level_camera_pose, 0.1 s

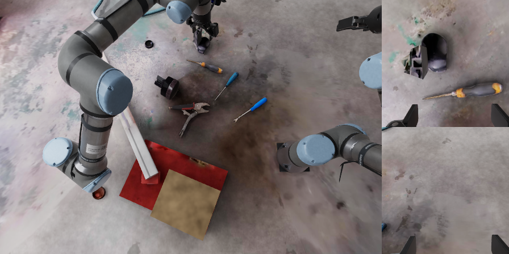R 530 629 519, -2 88 48, 100 2 1, 88. L 49 879 687, 7 100 1, 85 -6 -52, 87. Camera 1060, -1 96 27, 100 1 0
R633657380498588548600502501088 L512720422507600501585494448087

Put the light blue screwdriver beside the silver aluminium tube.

L533734408504600500582497443087
